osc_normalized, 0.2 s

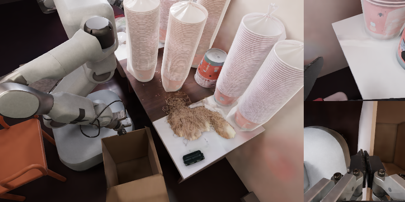R -19 -352 -59, 25 -4 -97, -14 -99 0, 5. L 416 455 152, 75 -29 -59, -36 -93 1, 100. Camera -90 -791 919, 27 49 -83, 89 -45 2

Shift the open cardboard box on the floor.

[-0.004, 0.066, -0.003, -0.011, -0.004, 0.058, 1.00, 0.000, 0.000, 0.000, 0.000, 0.000, 0.000, -1.00]
